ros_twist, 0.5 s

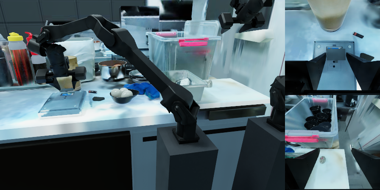R 354 -173 281, 76 -1 -65, 0 -100 2, 86. L 348 571 66, 42 -1 -91, 1 -100 2, 52. Camera -449 378 335, 91 -16 -38, -17 -98 -1

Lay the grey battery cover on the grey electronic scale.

right_twist: {linear: {x: 0.000, y: 0.000, z: 0.000}, angular: {x: 0.00, y: 0.00, z: 0.00}}
right_gripper: {position: 0.086}
left_twist: {linear: {x: 0.014, y: 0.007, z: -0.037}, angular: {x: 0.00, y: 0.03, z: -0.02}}
left_gripper: {position: 0.047}
